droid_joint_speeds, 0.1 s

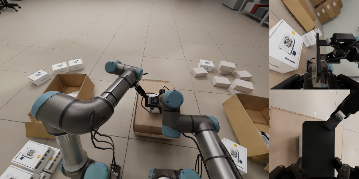R joints 91 -121 128 -132 -90 90, 402 -94 327, 58 0 -82, 82 0 58, 76. L joints 72 -76 87 -62 -149 -110, 425 -7 337, -58 -71 -40, -57 0 82, 30. Camera -87 50 948, 69 3 -72, 6 -100 1

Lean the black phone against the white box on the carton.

[0.00, 0.00, 0.00, 0.00, 0.00, 0.00, 0.59, -0.01, -0.01, 0.03, -0.03, -0.01, -0.02, 0.66]
